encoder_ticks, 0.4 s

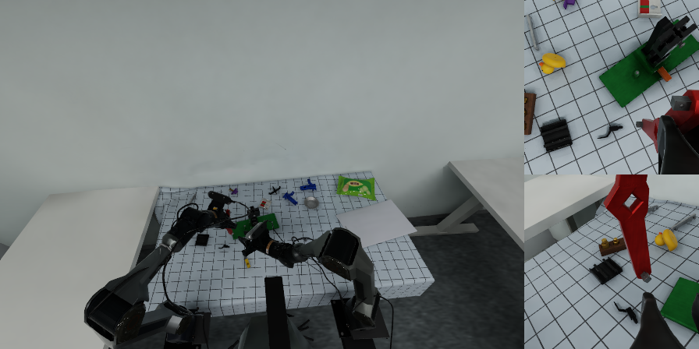R joints 56 113 -43 1 -44 14, 273 89 167, 54 75 -37, 73 -64 -23, 29. L joints -26 75 -57 -1 44 0, 302 148 265, 46 -25 -85, -46 -89 2, 10. Camera -113 7 984, 66 -1 -75, -5 -100 -3
2686,3332,1564,2060,1542,2203,29,1755,2901,1401,2041,2545,2050,10

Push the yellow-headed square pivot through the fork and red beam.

2853,3417,1497,2509,1543,1980,30,1749,2895,1400,2060,2538,2031,0
